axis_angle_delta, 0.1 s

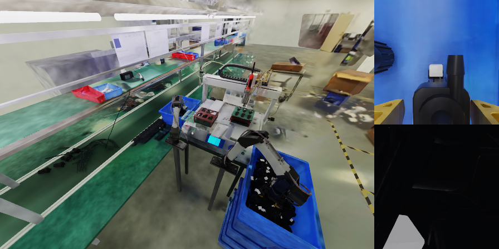R -153 -525 220, -13 5 -99, -17 -99 -3, 61. L 492 446 93, 39 0 -92, 3 -100 1, 51. Camera -639 -262 1052, 66 38 -64, 50 -87 0

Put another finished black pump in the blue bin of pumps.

right position: -0.3 0.0 0.6; rotation: -0.07 1.00 -0.01 1.1; gripper: 6.1
left gripper: 5.2
